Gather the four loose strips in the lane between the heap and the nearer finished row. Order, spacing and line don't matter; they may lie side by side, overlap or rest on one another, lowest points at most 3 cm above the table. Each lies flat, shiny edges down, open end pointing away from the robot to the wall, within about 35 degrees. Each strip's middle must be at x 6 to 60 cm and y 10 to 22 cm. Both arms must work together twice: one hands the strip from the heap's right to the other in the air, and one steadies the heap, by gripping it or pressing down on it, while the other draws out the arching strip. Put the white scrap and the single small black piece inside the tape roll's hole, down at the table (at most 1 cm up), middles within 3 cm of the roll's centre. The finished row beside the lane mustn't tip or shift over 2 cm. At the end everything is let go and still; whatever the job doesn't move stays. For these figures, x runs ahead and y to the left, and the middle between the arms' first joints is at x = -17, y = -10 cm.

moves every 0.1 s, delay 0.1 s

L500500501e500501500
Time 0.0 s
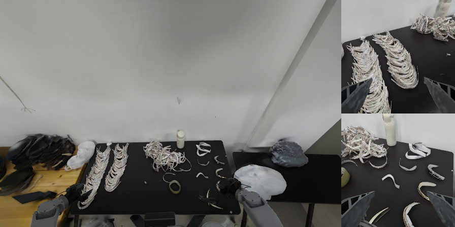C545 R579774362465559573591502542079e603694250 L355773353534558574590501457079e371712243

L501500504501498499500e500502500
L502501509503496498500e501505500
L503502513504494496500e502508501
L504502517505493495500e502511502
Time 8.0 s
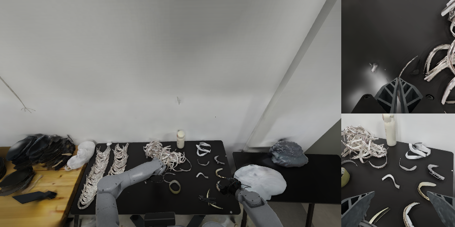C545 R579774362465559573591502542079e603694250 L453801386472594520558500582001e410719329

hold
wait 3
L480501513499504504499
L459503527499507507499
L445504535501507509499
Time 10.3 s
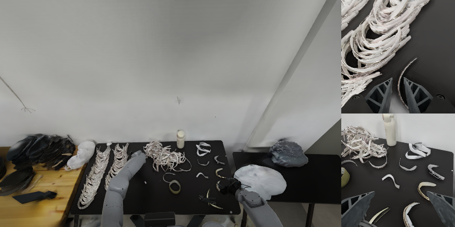C545 R579774362465559573591502542079e603694250 L405817417453583530575520563017e422724331

hold
hold
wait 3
L507482497
L513464493
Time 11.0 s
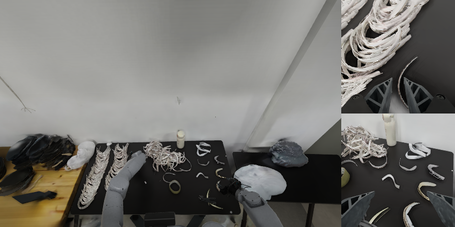C545 R579774362465559573591502542079e603694250 L406816416453583529575521563017e420723331

L528463488501504497500
L539474482501507494500
L550486475500508492500
L552489475500508492500
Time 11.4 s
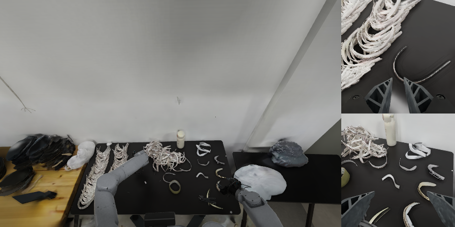C545 R579774362465559573591502542079e603694250 L418805410458585532579517559017e409714330

L556497478500509492500
L556503482500509492500
L557510485500508492500
L559515487500508492500
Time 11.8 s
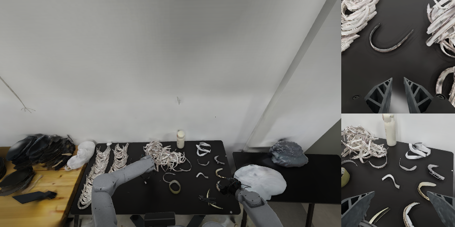C545 R579774362465559573591502542079e603694250 L439805402472589536587508549017e407713329

L548514490500507494506
L537511493500506496506
L518505497500503498500
L506501499
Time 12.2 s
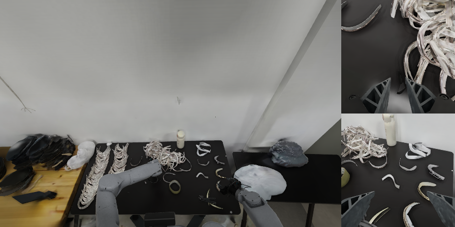C545 R579774362465559573591502542079e603694250 L456810398482591538591501541022e411716330

hold
hold
L501501499497506499500
L502504497494512498500
L500504497494514498500
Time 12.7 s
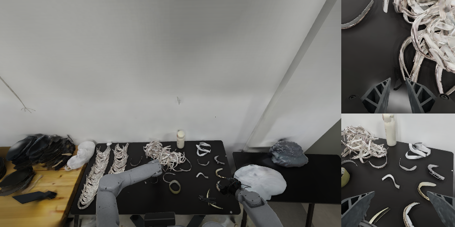C545 R579774362465559573591502542079e603694250 L458811397487593536595501532022e411716330

L500505497494514499500
L500506497493514499500
L500506497493514499500
L500507499495511499500
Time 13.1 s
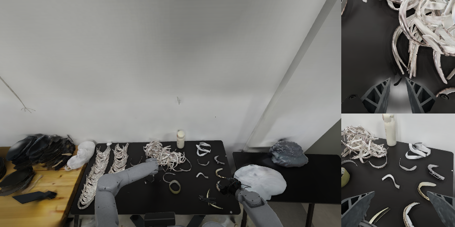C545 R579774362465559573591502542079e603694250 L459813396495596529599501514022e410715330

L500508500497508499500
L500512500499504500500
L499516500
L500514499
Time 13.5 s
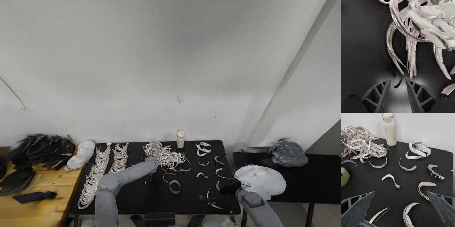C545 R579774362465559573591502542079e603694250 L459817396499597526600500505022e411716331

L500509499
L500504499500500500477
L500501500500500500477
L500501499499500500489
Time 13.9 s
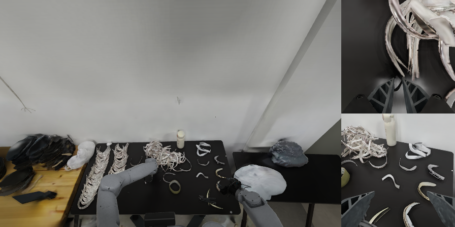C545 R579774362465559573591502542079e603694250 L459820396499596526600500505012e413718331

L500501499499500500489
L500501499500500500489
L499486497
L497471495
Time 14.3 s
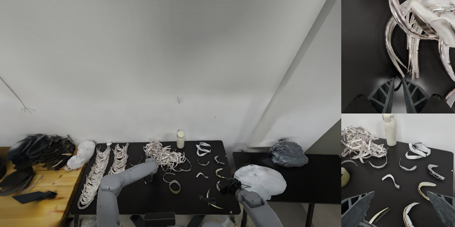C545 R579774362465559573591502542079e603694250 L459819396499597526600500505012e412717330

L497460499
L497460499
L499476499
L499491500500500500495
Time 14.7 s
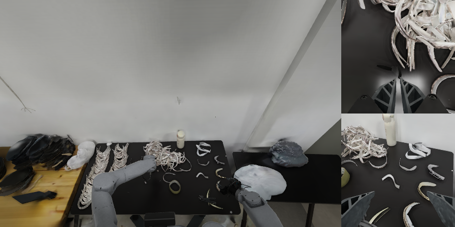C545 R579774362465559573591502542079e603694250 L458805395499597526600500505000e406711330

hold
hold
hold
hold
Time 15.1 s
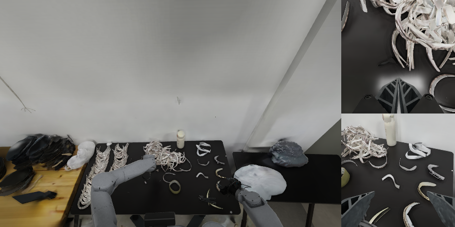C545 R579774362465559573591502542079e603694250 L458805394499597526600500505000e405709329

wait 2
L497502504502515499514
L493505507503530498507
L487507506503534499507
L487507507503534499500
L488507507503534499507
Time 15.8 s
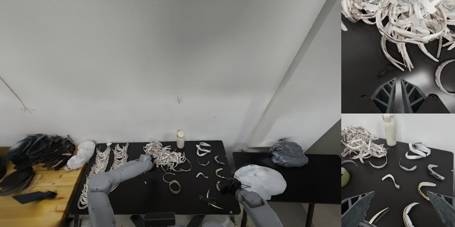C545 R579774362465559573591502542079e603694250 L456807397513595528593498464008e402708328

L486508507503533499505
L487508508503533499507
L488507508503534499505
L490505507503527500506
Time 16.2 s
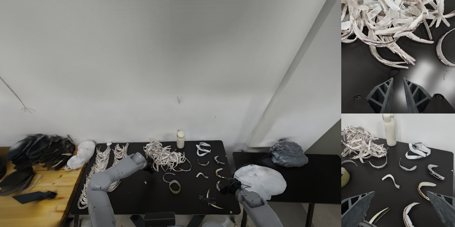C545 R579774362465559573591502542079e603694250 L453810400531593520558498419017e404706329

L491504506502520500500
L496503503501510500500
L497503501
L501502498
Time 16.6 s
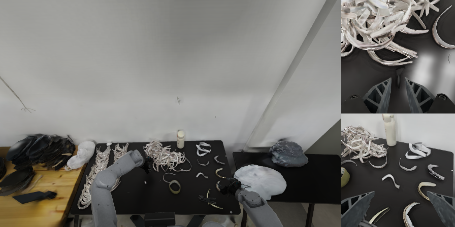C545 R579774362465559573591502542079e603694250 L450810402533593517544500410020e407706331

L501502498
L501501498
L501501499
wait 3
L500501498
L501509499500501500500
L502517500500502500500
L502522499
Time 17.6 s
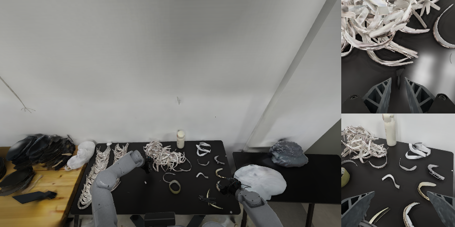C545 R579774362465559573591502542079e603694250 L450812402534593517544501410020e408707331

L501522499
L500516499
L501510499
L501504500500501500480
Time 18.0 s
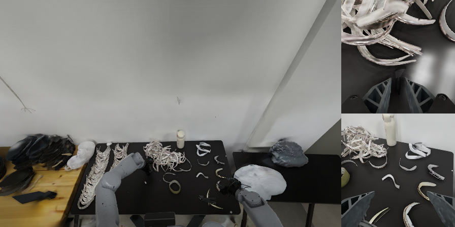C545 R579774362465559573591502542079e603694250 L450819402534593516543500410020e412712332

L501502499500501500480
L500502498499500500491
L500501498
L500501498
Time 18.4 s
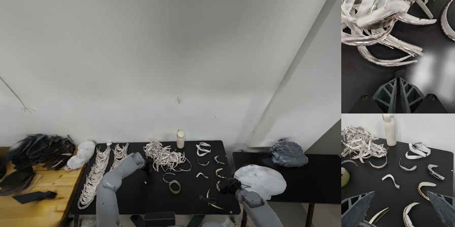C545 R579774362465559573591502542079e603694250 L451819402534593516543500410004e412712332

L500501498
L500486498
L500471498
L500461503
L500460503
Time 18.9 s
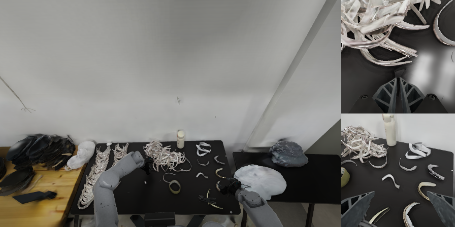C545 R579774362465559573591502542079e603694250 L451811401534593515543499410004e409707332

L500476502
L499491501
hold
hold
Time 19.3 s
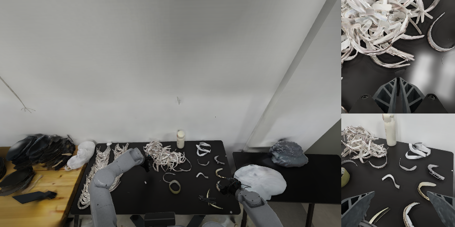C545 R579774362465559573591502542079e603694250 L451805402534593516543500410004e407702331

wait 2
L520496483497495504496
L541493466494490508496
L560489456493490508496
L559490456493490508496
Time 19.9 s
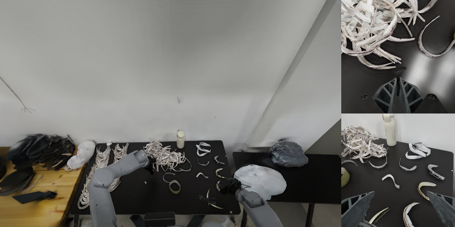C545 R579774362465559573591502542079e603694250 L459804393524596514553499415004e408700331

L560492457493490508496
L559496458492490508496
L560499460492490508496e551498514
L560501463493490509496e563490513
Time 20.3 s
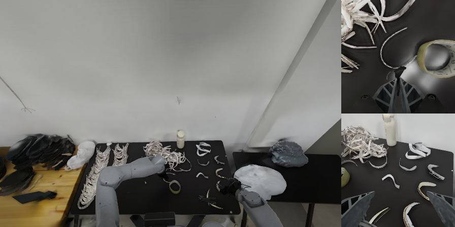C545 R579774362465559573591502542079e603694250 L481801376510599506568498427004e418701335

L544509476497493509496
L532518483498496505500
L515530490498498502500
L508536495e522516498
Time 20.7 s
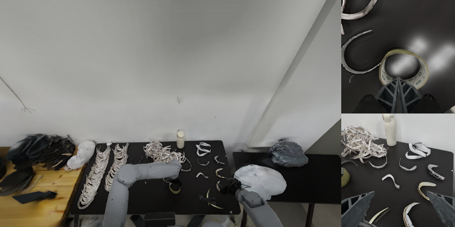C545 R579774362465559573591502542079e603694250 L497806367500600500575500434000e436702338

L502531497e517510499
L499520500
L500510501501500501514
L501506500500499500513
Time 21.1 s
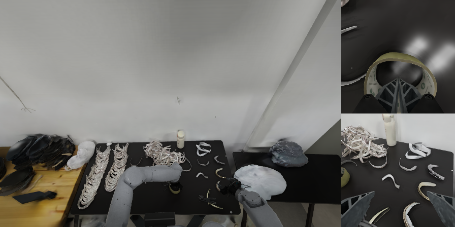C545 R579774362465559573591502542079e603694250 L498816366500600500575500434001e442706337

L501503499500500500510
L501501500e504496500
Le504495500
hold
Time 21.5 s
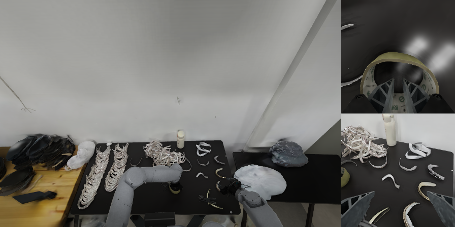C545 R579774362465559573591502542079e603694250 L498817365499600499575500434012e443706337

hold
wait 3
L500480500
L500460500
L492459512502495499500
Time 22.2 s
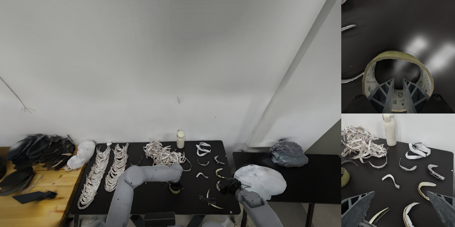C545 R579774362465559573591502542079e603694250 L498810365500600499575500434012e441702337

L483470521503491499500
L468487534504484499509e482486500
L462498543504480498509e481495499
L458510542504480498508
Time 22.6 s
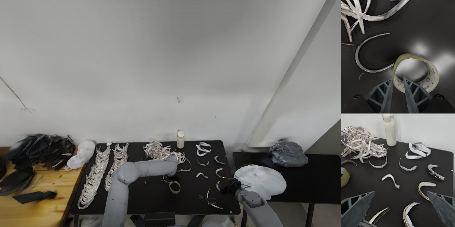C545 R579774362465559573591502542079e603694250 L489803377502600504587501450020e435696338

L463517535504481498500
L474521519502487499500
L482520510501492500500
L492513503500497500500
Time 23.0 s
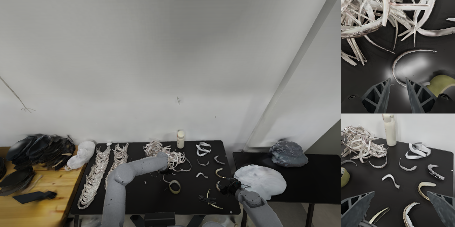C545 R579774362465559573591502542079e603694250 L478808387503600509594500467023e431699338

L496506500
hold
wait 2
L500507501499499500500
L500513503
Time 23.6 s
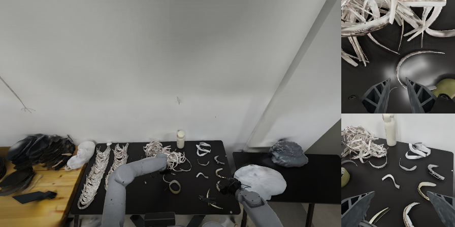C545 R579774362465559573591502542079e603694250 L477811388503600509595500469023e431701337

L500518502
L500520499
L500515498
L500509499
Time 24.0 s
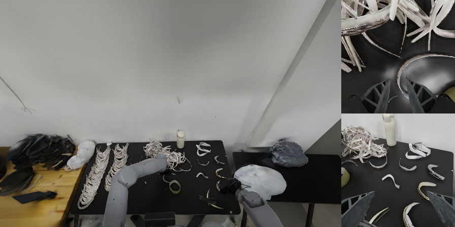C545 R579774362465559573591502542079e603694250 L477817389503600508595500470023e433706337

L500503501500499500477
L500501500500499500477
L500500500500500500489
hold
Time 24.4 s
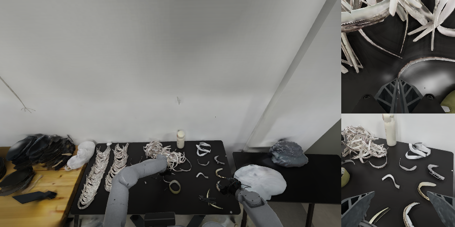C545 R579774362465559573591502542079e603694250 L477819389502600508596500470001e433707337

hold
hold
L491489497
L483479495
L478463499
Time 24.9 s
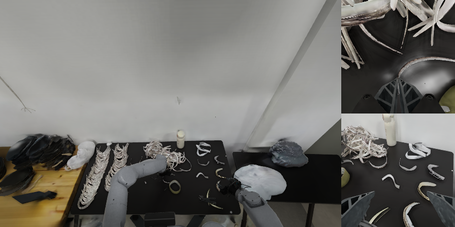C545 R579774362465559573591502542079e603694250 L475817387503600507595500470001e431705337

L479454499
L488468502
L496488502
hold
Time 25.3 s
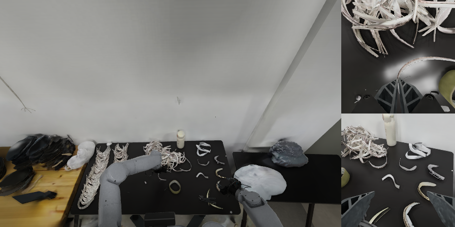C545 R579774362465559573591502542079e603694250 L469804387503600508595500470001e422694336

hold
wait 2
R488508514499499499493 L490498499500488500499
R476517528499498499493 L481497497500477501499
R465520536499497500489 L476496498500473501499
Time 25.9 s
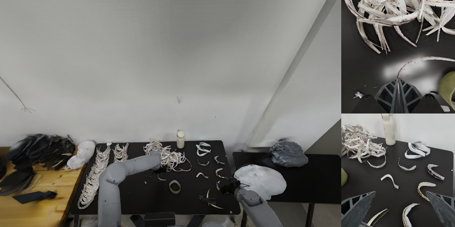C545 R576778367466560572591501542073e604695257 L465804386501600508599500487001e420694336

R465521536498497499492 L477497497499474501499
R465521535498496499488 L476497498499473501499e474513492
R465520536498496499492 L477496498499473500499e471518490
R466521536498497499489 L479499495499472498499
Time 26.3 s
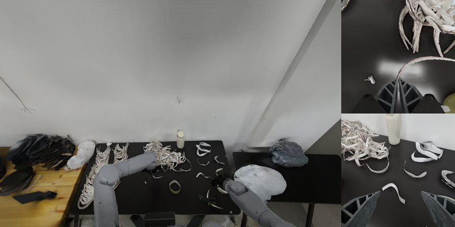C545 R565785379465562570590501544060e606700273 L456802386496600507598503520001e413695334

R465521536498497499492 L477500496499473500499
R465522534498497499488 L475500497499473501499e478519489
R465522534498497498492 L476501497499473500499
R465522535498497498489 L477503497499473499499
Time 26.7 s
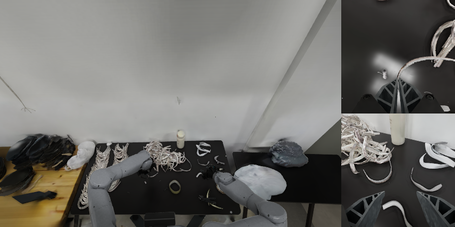C545 R553793394464565567588501547046e602705293 L446802385493600504582503557001e404701330

R465522535498496499493 L476504499499473500499
R466522535498497499489 L475505500499472500499
R466522534498497499492 L475506501499472500499
R470517527499497499492 L475507502499473500499
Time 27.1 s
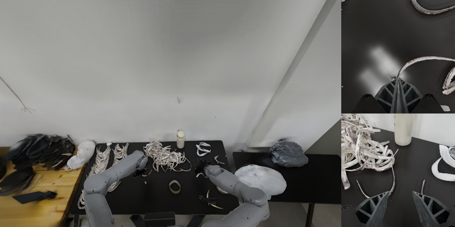C545 R540802410463567564587500550031e592711311 L435803385492600500550504586001e398709325

R476514521499498499495 L474508502499473500499
R487508510 L472510502498472500499
R494503503 L470511503498472500499
L473513503499472500499
